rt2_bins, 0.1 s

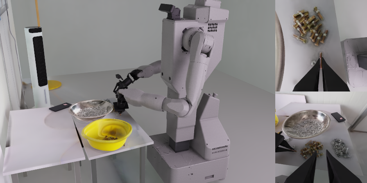R 424 -293 122, 84 11 -54, 13 -99 0, 27. L 441 -127 17, -4 -49 -87, -100 9 0, 6. Camera 977 1695 876, -33 -88 -34, -94 35 0

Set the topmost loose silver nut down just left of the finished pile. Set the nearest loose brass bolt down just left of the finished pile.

0 128 128 128 128 128 128 176 128 128 127 130 128 129 176
